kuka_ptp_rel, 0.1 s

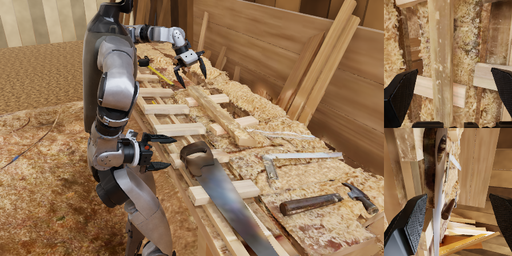R joints 6 -86 93 -26 -15 29 -86, 100 -235 101, 94 20 -27, 27 3 96, 64. L joints -45 72 -34 -31 -4 51 -62, 283 154 139, 33 -26 -91, -94 -9 -32, 80. Camera -47 -940 560, 25 85 -47, 96 -28 0

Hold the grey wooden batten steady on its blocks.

END
